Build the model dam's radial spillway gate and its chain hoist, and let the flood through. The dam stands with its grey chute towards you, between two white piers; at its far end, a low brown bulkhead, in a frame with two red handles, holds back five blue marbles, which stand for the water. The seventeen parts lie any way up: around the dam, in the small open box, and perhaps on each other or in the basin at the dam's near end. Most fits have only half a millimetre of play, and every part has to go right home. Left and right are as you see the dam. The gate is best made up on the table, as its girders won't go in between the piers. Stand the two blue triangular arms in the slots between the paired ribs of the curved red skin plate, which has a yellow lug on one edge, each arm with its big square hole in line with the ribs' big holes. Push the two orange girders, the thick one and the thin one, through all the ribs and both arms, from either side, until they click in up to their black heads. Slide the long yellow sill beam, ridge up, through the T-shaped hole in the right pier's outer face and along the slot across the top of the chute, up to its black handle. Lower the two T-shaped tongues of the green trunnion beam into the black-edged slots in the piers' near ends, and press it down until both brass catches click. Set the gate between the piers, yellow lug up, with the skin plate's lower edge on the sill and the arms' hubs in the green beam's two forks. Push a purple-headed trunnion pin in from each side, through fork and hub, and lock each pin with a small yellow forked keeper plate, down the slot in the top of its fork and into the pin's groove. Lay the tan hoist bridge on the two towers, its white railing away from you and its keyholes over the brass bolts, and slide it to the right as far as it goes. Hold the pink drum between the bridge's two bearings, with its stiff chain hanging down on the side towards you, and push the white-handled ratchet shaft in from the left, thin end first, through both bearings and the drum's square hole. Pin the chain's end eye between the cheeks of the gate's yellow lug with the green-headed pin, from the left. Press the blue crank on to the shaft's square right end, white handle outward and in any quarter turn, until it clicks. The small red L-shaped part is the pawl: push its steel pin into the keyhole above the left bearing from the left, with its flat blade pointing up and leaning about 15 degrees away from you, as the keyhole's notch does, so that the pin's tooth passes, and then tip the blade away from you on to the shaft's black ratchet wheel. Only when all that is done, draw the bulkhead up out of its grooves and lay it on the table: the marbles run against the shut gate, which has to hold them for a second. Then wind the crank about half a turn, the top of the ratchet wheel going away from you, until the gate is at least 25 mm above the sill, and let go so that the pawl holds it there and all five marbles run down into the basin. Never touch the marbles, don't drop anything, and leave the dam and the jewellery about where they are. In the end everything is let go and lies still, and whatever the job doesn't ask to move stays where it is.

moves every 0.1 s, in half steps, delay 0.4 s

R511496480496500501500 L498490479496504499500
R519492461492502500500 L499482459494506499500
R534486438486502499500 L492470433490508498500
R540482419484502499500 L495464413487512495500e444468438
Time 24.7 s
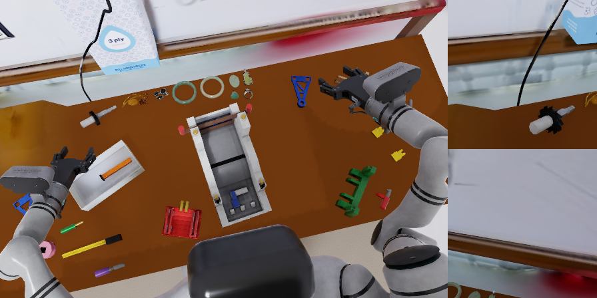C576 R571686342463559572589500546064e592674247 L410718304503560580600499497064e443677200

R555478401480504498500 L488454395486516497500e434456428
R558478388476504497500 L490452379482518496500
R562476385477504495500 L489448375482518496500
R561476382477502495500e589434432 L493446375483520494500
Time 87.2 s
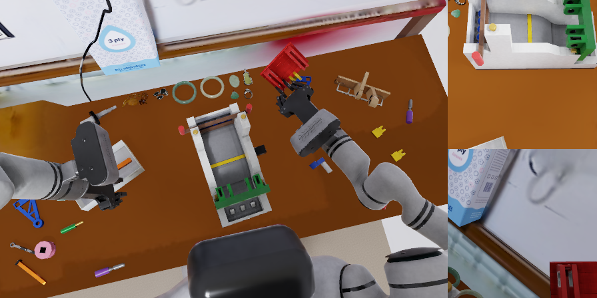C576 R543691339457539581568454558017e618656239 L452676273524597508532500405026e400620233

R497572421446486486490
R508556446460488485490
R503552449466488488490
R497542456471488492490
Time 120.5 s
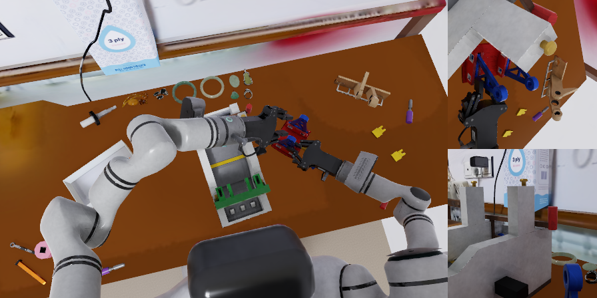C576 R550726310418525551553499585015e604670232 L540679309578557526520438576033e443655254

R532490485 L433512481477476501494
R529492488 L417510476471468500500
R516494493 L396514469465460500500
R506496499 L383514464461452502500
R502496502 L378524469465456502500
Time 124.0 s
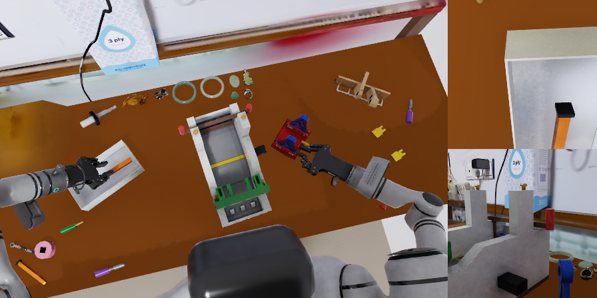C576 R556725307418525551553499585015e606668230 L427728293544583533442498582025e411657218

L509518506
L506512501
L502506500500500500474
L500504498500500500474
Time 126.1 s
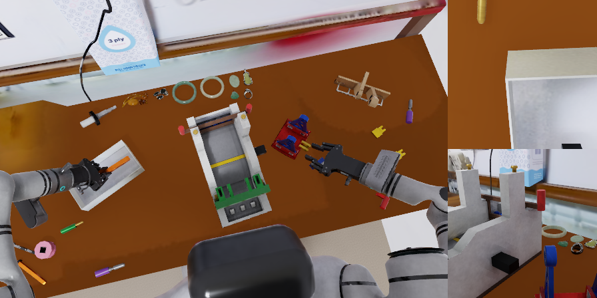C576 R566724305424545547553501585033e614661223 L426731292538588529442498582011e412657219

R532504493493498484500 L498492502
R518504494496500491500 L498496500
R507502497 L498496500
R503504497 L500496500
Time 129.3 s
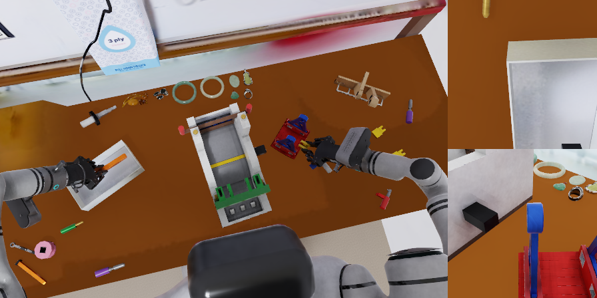C576 R564737312440571537553500585020e618658232 L425725292537588529442498581012e410655218

R500484500
R500468500
R495448503502480502490 L514490501500510502490
R489436504503464503490 L528482502499520504490
R480424508505456505490 L549468509500534508490
R477424501505448505490 L561462509502542511490
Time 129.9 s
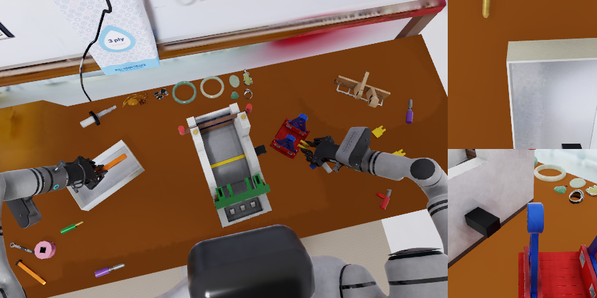C576 R563735312440571537553500585020e618658233 L425725292537588529442498581012e410655219

R470418495506440501490 L575450512504552509490
R463410490506434499490 L584446508502558509490
R452412477507434497490e472464598 L590440512503560507490
R445418469509434496490e464468588 L590440512503562505490
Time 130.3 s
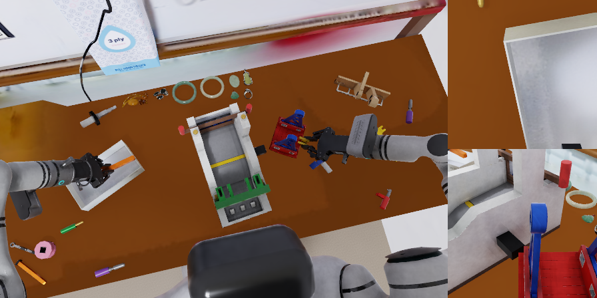C576 R560722311430568521528499596020e621652243 L432721293538590522457496590012e410653224

R433434459510436494490 L592440512503562503490
R424442455510442490490 L594440511504562501490
R419454451510448490490 L588444509502558498490
R418464455510454492490 L582448510500554498490
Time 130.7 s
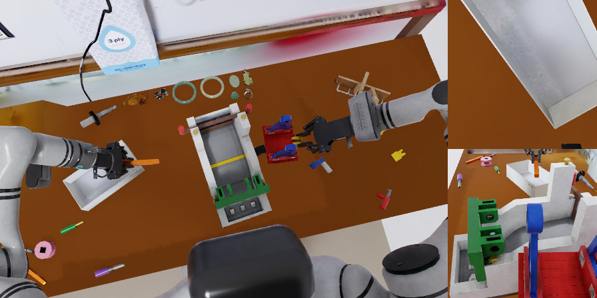C576 R552705307428568490482495598020e617645263 L449710294540591507497493600011e413647238

R423478458508464493490 L572454508501546496490
R428482464508470493490e438504540 L568458507503542497490
R441490471505478495490e445506529 L554468504501534496490
R446492476505482497490 L549472503501528496490
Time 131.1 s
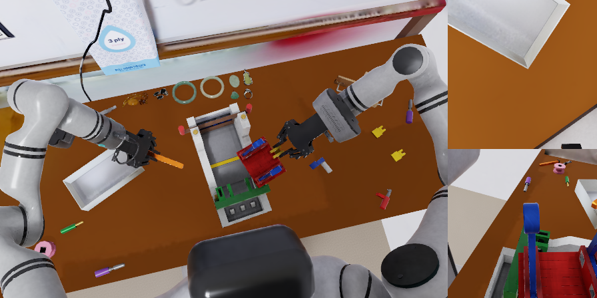C576 R536695297441574468444492583020e608640277 L467698296540591492539491592011e422638254

R461498483503488497490 L534486493500516498490
R466496486502492498490 L527494488500508500490
R483498494 L512500490
R494500499 L505502497
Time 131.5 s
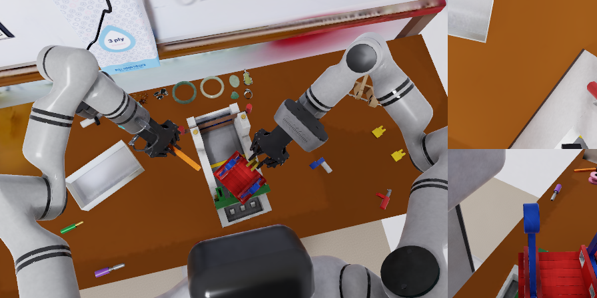C576 R523691290451578460429492570020e597639285 L479690297539590482563488577011e433630263

hold
hold
hold
hold
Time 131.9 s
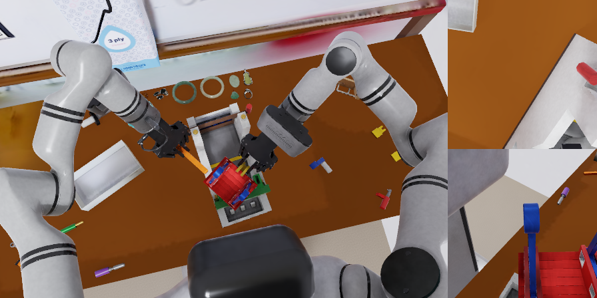C576 R518691287454579459426492566020e593639287 L483689296539590480567488574012e436629265

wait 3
L500500498
L501502496
L501502494
L501502494498498500490
L503502495
L504500493
L506500493
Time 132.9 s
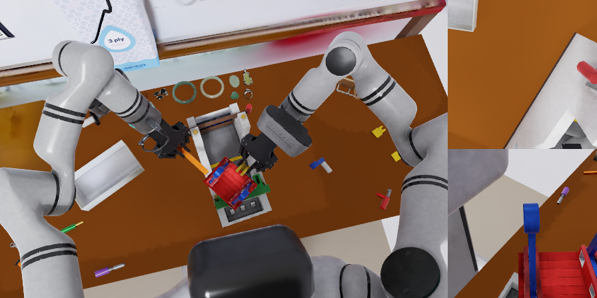C576 R518691287454579459426492567020e593639287 L484689295538590480567488573012e436629265

L506500493
L506500493
L508500493
L508500493e492494498
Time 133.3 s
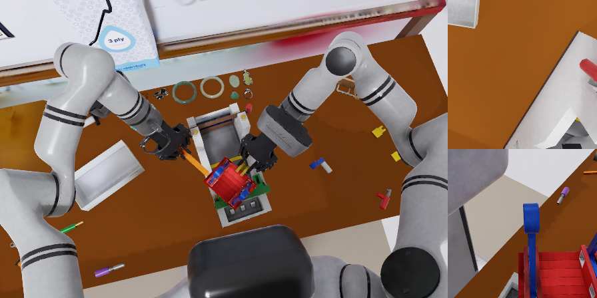C576 R518691288454579459426492567020e593639287 L484689294538590480566489574012e436630264

L508500493e490494498
L505500495
L508500493
L510500492
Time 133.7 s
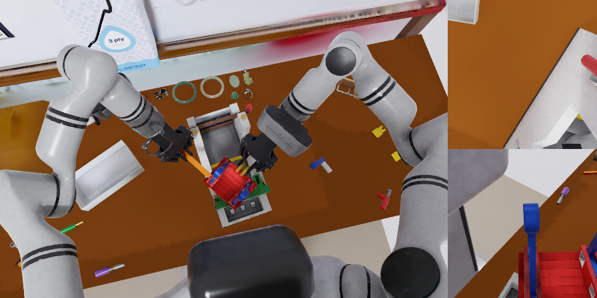C576 R518691288454579459426492567020e593639287 L485690293538590479567489574012e435630264

L510500490
L508500493
hold
hold
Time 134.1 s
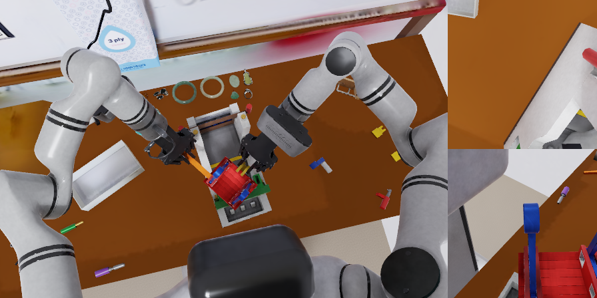C576 R518691288454579459426492567020e593639287 L487690292538590479566489574012e434630264

hold
L508500493
L515502489
L518502485
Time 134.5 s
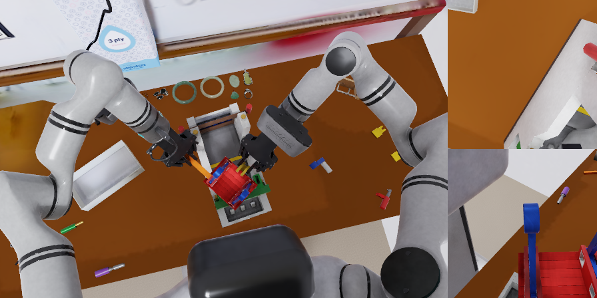C576 R518691287454579459426492567020e593639287 L488690291538590479567489574012e434631263

L518502485
L518502485
L518502485
L517502487
L515502489
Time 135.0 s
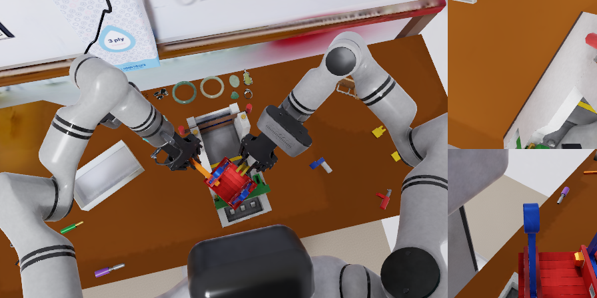C576 R518691287454579459426492567020e593639287 L490690289538590479566489574012e434632263

L512502490
L510502492
L510502492
L510502492
